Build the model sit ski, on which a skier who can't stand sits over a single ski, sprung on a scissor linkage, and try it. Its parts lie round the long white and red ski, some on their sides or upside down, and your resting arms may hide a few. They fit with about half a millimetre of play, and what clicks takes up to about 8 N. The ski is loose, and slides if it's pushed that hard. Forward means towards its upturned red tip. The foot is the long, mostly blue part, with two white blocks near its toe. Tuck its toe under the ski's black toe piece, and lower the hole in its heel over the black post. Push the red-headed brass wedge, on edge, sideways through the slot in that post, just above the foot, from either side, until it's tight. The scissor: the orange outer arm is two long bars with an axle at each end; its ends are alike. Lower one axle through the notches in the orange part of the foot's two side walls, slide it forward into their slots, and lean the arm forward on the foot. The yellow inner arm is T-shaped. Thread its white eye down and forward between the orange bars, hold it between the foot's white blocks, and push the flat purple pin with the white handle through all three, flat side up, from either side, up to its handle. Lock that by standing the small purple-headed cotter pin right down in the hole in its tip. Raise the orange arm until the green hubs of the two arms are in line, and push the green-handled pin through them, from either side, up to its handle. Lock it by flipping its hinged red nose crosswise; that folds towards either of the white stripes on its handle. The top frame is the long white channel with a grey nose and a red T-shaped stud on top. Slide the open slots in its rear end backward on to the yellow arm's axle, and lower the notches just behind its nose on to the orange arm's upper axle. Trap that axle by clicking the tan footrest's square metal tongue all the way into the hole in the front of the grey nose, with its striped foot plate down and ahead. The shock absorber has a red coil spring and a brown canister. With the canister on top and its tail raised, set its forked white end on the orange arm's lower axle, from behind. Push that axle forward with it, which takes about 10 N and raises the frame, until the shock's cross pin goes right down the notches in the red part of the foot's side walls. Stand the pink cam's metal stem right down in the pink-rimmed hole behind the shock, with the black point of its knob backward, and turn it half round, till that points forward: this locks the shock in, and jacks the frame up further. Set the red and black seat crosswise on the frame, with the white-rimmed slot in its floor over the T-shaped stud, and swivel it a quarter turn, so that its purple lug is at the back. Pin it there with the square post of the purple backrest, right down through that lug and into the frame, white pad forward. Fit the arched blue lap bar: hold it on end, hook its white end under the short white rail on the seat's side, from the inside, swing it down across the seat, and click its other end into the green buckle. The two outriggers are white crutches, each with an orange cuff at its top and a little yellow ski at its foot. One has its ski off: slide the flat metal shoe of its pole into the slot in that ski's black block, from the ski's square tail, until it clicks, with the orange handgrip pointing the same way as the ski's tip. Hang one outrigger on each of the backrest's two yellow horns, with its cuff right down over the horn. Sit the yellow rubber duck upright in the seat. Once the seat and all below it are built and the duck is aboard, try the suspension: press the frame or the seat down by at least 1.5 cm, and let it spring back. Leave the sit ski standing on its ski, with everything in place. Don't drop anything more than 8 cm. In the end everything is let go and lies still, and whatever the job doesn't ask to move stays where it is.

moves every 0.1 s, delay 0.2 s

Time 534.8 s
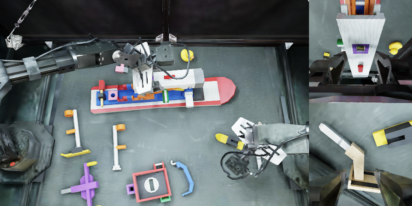C569 R573701294530595513569488428041 L499683338553585504492501600050

R502507500
R504514502
R504517502
R504515502
R503512503
R504510503
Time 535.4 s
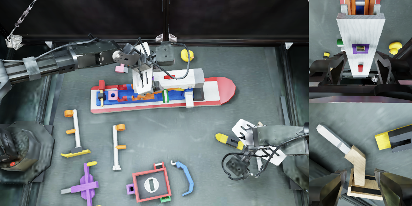C569 R575705294529595513570488429041 L499683338553585504492501600050

R504510503
R503509502
R503509502
R503509502
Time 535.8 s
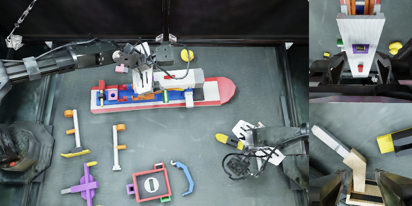C569 R576708294529595513570488429041 L499683338553585504492501600050

R502506502
R502504502
R502502502
R502502502
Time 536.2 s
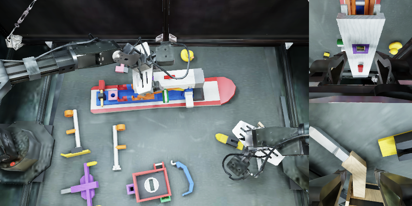C569 R576710295529595513570488430041 L499683338553585504492501600050

R502501502
hold
R501501501
R502501501
hold
R501501501
hold
hold
R501501501
R502501501
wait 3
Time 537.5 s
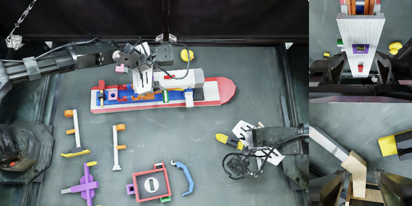C569 R576710295529595513569488429041 L499683338553585504492501600050

R500501501500500500460
R501501501500500500460
R500500500500500500475
R500500500500500500482
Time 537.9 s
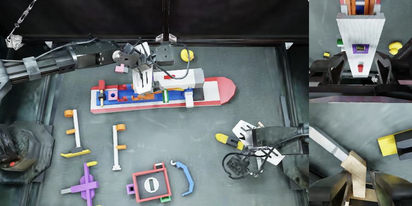C569 R576711295529595513569488429019 L499683338553585504492501600050

R500500500500500500482
R500500500500500500482
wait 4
R500494501
R499489501
R498477501
R495468500
